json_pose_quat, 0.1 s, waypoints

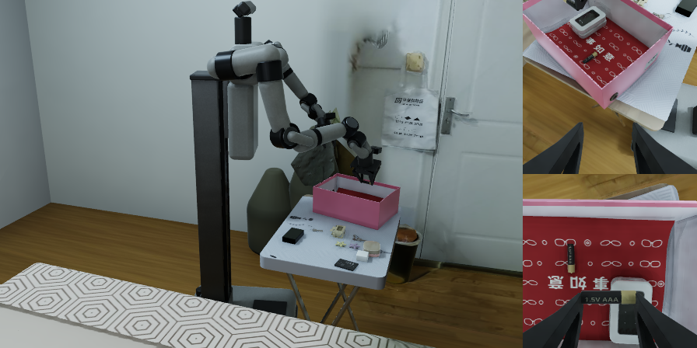R 503 44 137, 15 32 -93, 88 -47 -2, 41. L 359 283 207, 22 -75 -62, -96 -28 -1, 39. Base. Camera 300 -1828 837, -10 93 -34, 99 11 0
{"right": {"position": [0.503, 0.044, 0.137], "rotation": [0.102, -0.844, -0.504, -0.150], "gripper": 0.041}, "left": {"position": [0.359, 0.283, 0.207], "rotation": [0.259, 0.720, -0.541, 0.351], "gripper": 0.039}, "base": [0.000, 0.000, 0.000]}

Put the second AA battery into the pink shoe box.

{"right": {"position": [0.509, 0.048, 0.124], "rotation": [0.108, -0.845, -0.502, -0.147], "gripper": 0.031}, "left": {"position": [0.359, 0.283, 0.206], "rotation": [0.261, 0.717, -0.545, 0.347], "gripper": 0.040}}
